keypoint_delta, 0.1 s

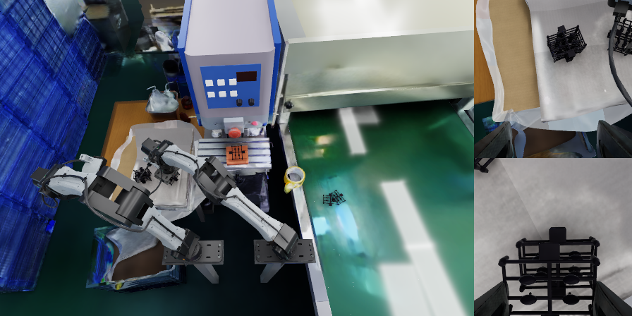R -307 988 514, -15 98 12, 49 -3 87, 62. L -488 822 399, 9 84 53, 99 -1 -16, 60. Camera 1106, -1 85 52, 100 1 0

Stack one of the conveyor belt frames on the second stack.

R501499503496498504488502492 L500500500504500499495500501
